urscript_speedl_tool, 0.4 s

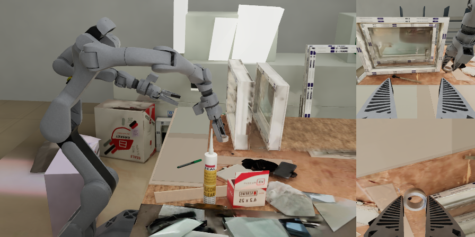R 226 757 1800, 34 94 -3, 33 -8 94, 59. L -2 633 2035, 93 35 -9, -10 1 -99, 119. Camera 840, 0 34 94, 100 0 0

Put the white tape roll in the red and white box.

speedl(in_tool([-0.044, -0.138, -0.029, 0.10, -0.01, 0.38]), a=5) # right
rq_move(153) # right
speedl(in_tool([0.000, 0.000, 0.000, 0.00, 0.00, 0.00]), a=5) # left
rq_move(2) # left
